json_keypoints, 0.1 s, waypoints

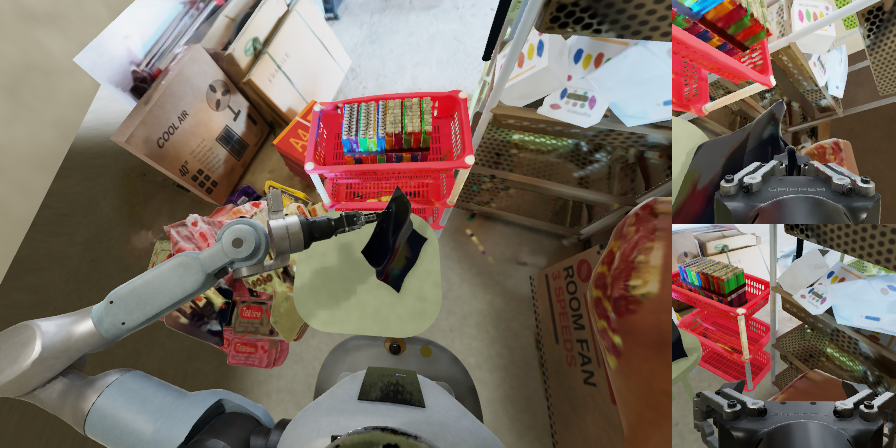R 297 -574 864, 71 38 -59, 49 -87 3, 104. L 409 21 763, 36 -84 -41, -18 -49 85, 9. Camera 163 -2 1330, 36 20 -91, 7 -98 -19
{"right": {"points": [210.9, -618.9, 934.7, 266.7, -519.7, 862.1, 326.7, -627.7, 865.9]}, "left": {"points": [365.7, 121.1, 811.9, 406.5, 13.3, 775.5, 411.8, 27.8, 750.4]}}

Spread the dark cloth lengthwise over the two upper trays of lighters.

{"left": {"points": [371.4, 100.6, 842.8, 414.4, -4.8, 803.6, 418.2, 5.0, 786.6]}}
